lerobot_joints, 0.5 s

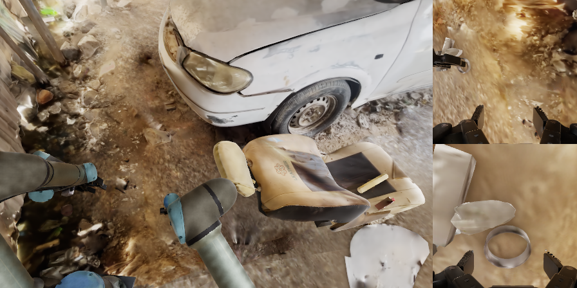R joints 130 -19 89 -176 -92 27, 457 216 -98, 22 15 -96, -25 96 9, 87. L joints 114 -61 119 -144 -114 15, 443 548 153, 10 -40 -91, -15 90 -41, 64. Camera -51 -57 1171, 63 4 -78, 7 -100 0
{"right_j1.pos": 130.0, "right_j2.pos": -19.0, "right_j3.pos": 88.8, "right_j4.pos": -176.1, "right_j5.pos": -92.1, "right_j6.pos": 26.6, "right_grip.pos": 99, "left_j1.pos": 113.5, "left_j2.pos": -61.1, "left_j3.pos": 119.2, "left_j4.pos": -144.5, "left_j5.pos": -114.3, "left_j6.pos": 15.2, "left_grip.pos": 73}

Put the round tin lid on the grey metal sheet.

{"right_j1.pos": 130.0, "right_j2.pos": -17.1, "right_j3.pos": 87.1, "right_j4.pos": -176.1, "right_j5.pos": -92.1, "right_j6.pos": 26.6, "right_grip.pos": 100, "left_j1.pos": 113.5, "left_j2.pos": -61.1, "left_j3.pos": 119.2, "left_j4.pos": -144.5, "left_j5.pos": -114.3, "left_j6.pos": 15.2, "left_grip.pos": 73}
